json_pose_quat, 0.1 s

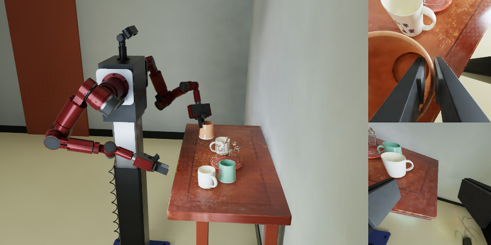R 289 -424 171, 93 2 -37, 13 -95 29, 78. L 428 252 139, 21 -43 -88, -82 -56 9, 10. Camera 516 -1777 904, -10 93 -34, 99 10 0
{"right": {"position": [0.289, -0.424, 0.171], "rotation": [0.083, 0.817, 0.138, 0.553], "gripper": 0.078}, "left": {"position": [0.428, 0.252, 0.139], "rotation": [0.151, 0.862, -0.442, 0.197], "gripper": 0.010}}

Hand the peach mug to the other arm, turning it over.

{"left": {"position": [0.424, 0.251, 0.152], "rotation": [0.151, 0.862, -0.442, 0.199], "gripper": 0.000}}
